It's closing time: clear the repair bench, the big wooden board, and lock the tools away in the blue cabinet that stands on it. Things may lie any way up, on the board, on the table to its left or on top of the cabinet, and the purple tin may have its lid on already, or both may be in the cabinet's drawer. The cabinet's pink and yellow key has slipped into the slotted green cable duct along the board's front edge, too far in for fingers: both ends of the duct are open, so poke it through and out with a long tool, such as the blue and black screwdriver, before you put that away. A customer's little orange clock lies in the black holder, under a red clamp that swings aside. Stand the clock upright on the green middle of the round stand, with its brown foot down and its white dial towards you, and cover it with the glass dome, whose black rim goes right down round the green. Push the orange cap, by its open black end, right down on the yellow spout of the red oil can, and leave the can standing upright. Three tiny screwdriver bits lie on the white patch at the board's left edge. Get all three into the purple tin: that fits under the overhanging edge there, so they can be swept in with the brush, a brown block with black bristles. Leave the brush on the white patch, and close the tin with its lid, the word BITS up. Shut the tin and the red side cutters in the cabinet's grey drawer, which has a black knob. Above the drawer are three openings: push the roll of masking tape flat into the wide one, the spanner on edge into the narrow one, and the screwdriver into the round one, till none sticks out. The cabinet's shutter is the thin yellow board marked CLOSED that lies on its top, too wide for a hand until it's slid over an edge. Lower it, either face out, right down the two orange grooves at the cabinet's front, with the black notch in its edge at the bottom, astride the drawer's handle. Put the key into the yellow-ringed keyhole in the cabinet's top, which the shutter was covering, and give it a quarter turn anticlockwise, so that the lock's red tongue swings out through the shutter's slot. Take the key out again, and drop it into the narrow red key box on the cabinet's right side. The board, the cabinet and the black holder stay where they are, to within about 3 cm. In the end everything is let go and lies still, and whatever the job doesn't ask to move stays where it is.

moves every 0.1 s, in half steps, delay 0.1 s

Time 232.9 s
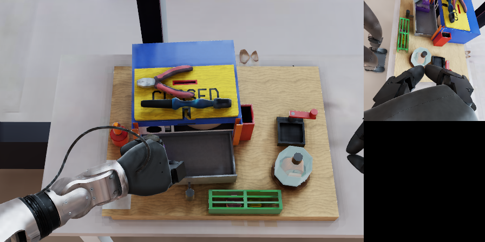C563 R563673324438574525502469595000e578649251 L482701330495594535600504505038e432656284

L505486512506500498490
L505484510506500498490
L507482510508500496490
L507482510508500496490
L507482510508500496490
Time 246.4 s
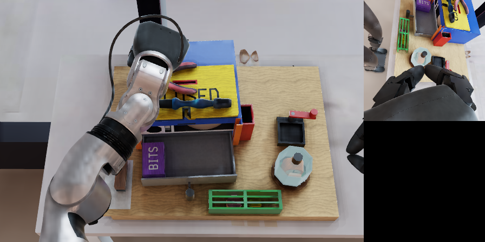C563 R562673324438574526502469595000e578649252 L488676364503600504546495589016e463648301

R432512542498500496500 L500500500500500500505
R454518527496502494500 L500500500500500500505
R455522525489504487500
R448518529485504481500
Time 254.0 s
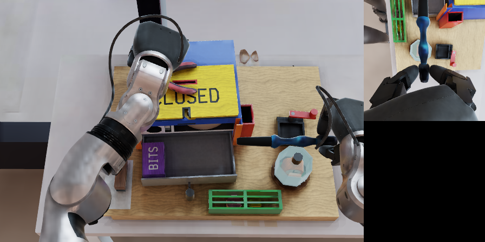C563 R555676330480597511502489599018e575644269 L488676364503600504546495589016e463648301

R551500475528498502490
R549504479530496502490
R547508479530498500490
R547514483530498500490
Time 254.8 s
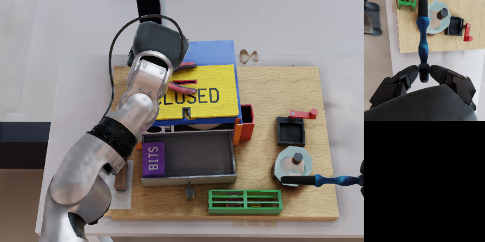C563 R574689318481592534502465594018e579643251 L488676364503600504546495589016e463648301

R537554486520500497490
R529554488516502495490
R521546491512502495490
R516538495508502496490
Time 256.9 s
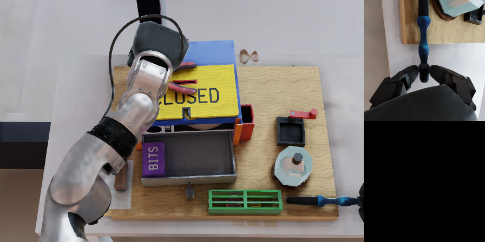C563 R578709316483586548501451587018e575660250 L488676364503600504546495589016e463648301

hold
hold
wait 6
L514516499500496494510
L524528499497492490510
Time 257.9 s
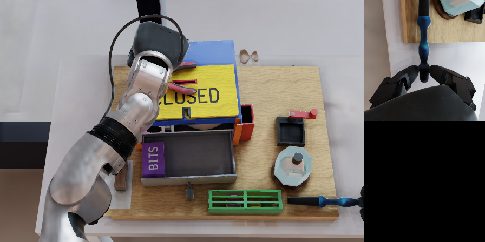C563 R579709315483586548501451587018e575660250 L488676364504600504546495589017e463648301

L526534498497490488509
L516530499497488488507
L508522500500492492506
L502514500500494496505
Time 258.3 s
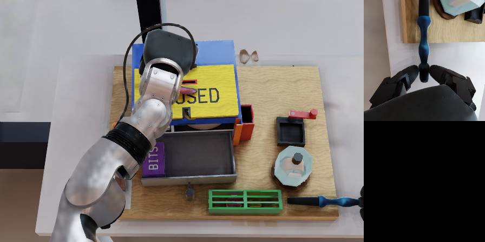C563 R579709315483586548501451587018e575660250 L493681364510599504542492591021e467650300

L500508500500498498505
L500514498498500500505
L500520498498500500505
L500524498498500500505
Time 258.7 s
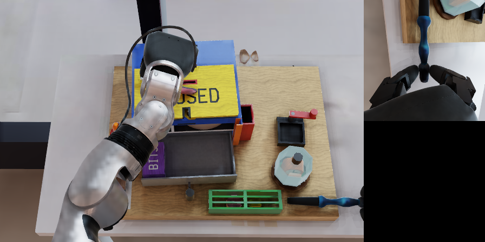C563 R579709315483586548501451587018e575660250 L493682364511599504540492591021e468651300

L502522498498500500505
L502522498498500500505
L502522498498500500505
L500520498498500500505
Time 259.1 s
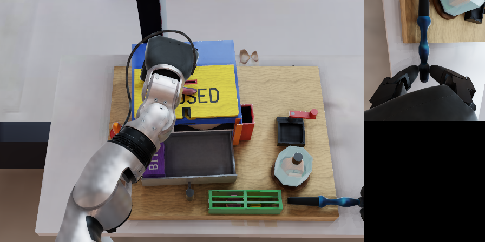C563 R579709315483586548501451587018e575660250 L493685364511599504540492591021e469652300

L500514498500500502505
L500508498500500502505
L500506498500500502478
L502506498498502500478
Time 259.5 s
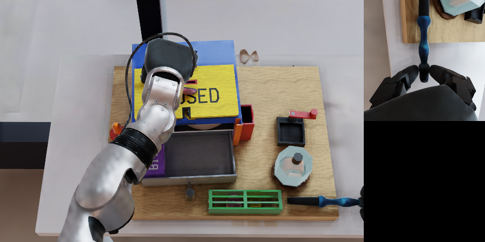C563 R579709315483586548501451587018e575660250 L493686364511599504539492592017e470653300

L502506498498502500487
L502506498498502502494
L502504498498502502494
L500504498498500500494
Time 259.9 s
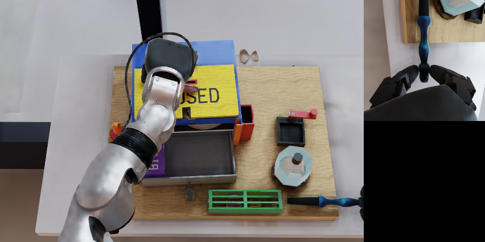C563 R579709315483586548501451587018e575660250 L493686364511599504539492592010e470652300

L500504498
L502504498
L500504498
L500504498
L500504498
L500504498
L500504498
L500504498
L502476496500502500494
L502448492
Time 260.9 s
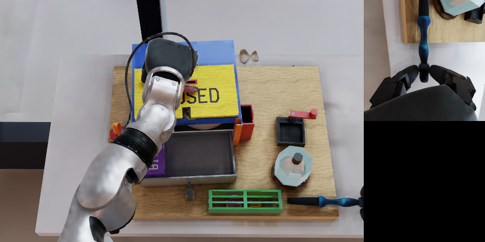C563 R579709315483586548501451587018e575660250 L493686364511599504540492592009e470652300

L511424479500508504495
L514410473502510506500
L518416459505514510500
L500500500500500500500
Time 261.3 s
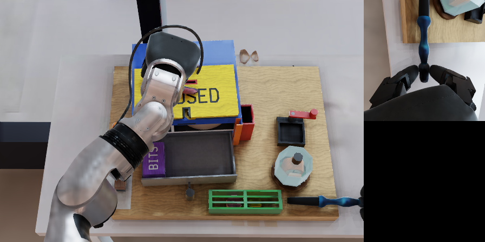C563 R579709315483586548501451587018e575660250 L494677359509600498544498590000e464650301

L500500500500500500500
L490496507
L492472502
L502478506506500498500
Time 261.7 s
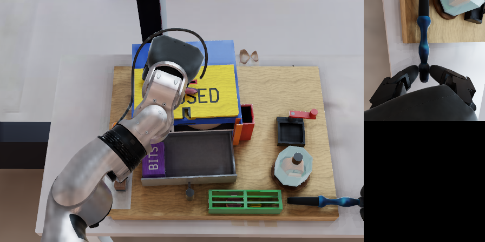C563 R579709315483586548501451587018e575660250 L495678357507600494546502589000e463650301

L497480510508498498500
L497480510508498498500
L483468523512496501514
L472458534516494505513
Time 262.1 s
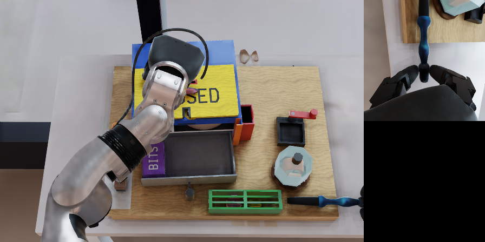C563 R579709315483586548501451587018e575660250 L494677357507600496546501589000e463649301

L462456538519494509525
L458460539519494509522
L471474526514498507517
L483486515508498504512
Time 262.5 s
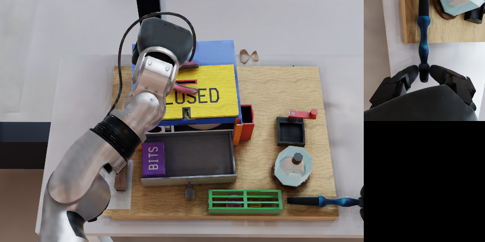C563 R579709315483586548501451587018e575660250 L489671363504600504543494590014e463646301

L492492506504500502509
L494494504504498502507
L496492504504500502506
L496492504504498502506
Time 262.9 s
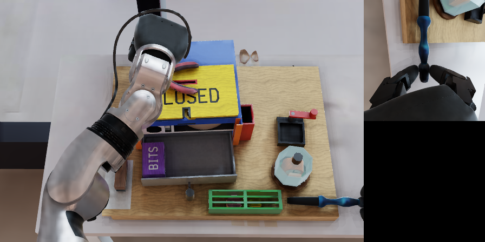C563 R579709315483586548501451587018e575660250 L488670364503600506543493590019e463646301

L496494504502500502505
L498496502502500502505
L500498502500500500505
L500498500500500500505
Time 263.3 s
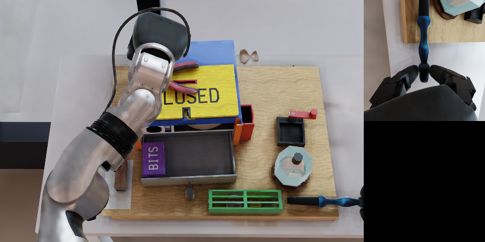C563 R579709315483586548501451587018e575660250 L488670364502600507543493590020e462645301

L500500500500500500505
L502500500500500500505
L502500500500500500505
L516512499
L530524496498500504500
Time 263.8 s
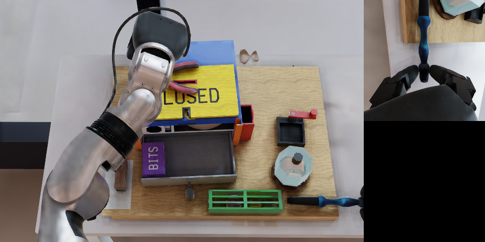C563 R579709315483586548501451587018e575660250 L488670364502600507543492590020e463646301

L530540498
L518550499498498506500
L508552502
L508550500
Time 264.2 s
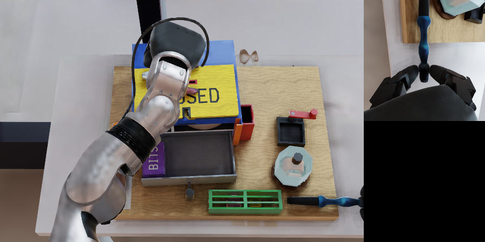C563 R579709315483586548501451587018e575660250 L494675364501600507544493589020e468648301

L504542500
L500528500
L496516498
L498518498
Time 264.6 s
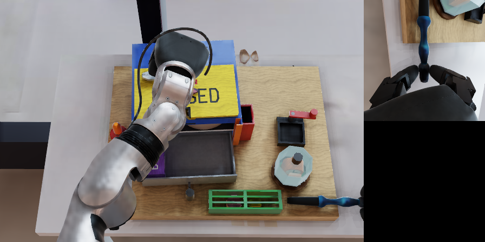C563 R579709315483586548501451587018e575660250 L495681364501600507544493590020e471650300

L500524498
L498524500
L494524500
L498524498
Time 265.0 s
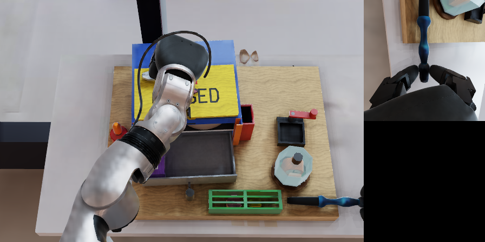C563 R579709315483586548501451587018e575660250 L495683364501600507544493590020e473651300

L498526498
L500522498
L498516498
L498510496
